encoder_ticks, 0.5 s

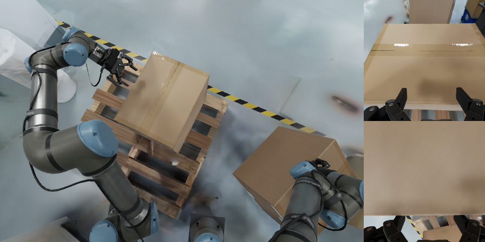R joints -135 -112 -113 -46 109 85, 345 -607 341, 20 23 -95, -77 64 0, 88. L joints -64 -135 -60 -108 61 142, 690 238 432, -22 -65 -72, -95 32 0, 88. Camera 302 -106 1326, 21 8 -97, 12 -99 -6
515,778,761,1528,3291,3016,88,1314,516,1370,825,2738,3664,88

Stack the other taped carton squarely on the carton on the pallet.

494,772,775,1507,3306,2992,88,1314,516,1370,825,2738,3664,88
